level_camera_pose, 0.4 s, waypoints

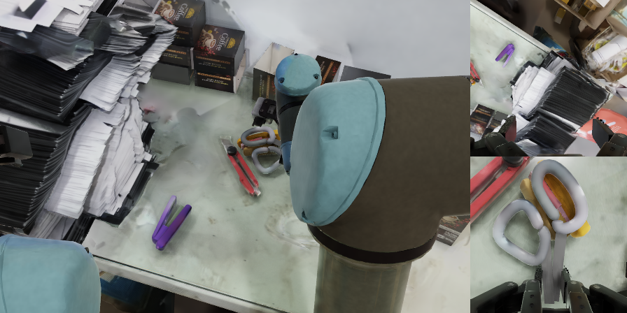R 133 864 661, 10 97 24, 39 -26 89, 23. L -292 453 327, -11 86 50, -96 3 -27, 88. Camera 893, 0 80 60, 100 0 0
R533716415510597524539474589023 L427613332489586550404503473088

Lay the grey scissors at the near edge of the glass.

R533703414510597523539475589000
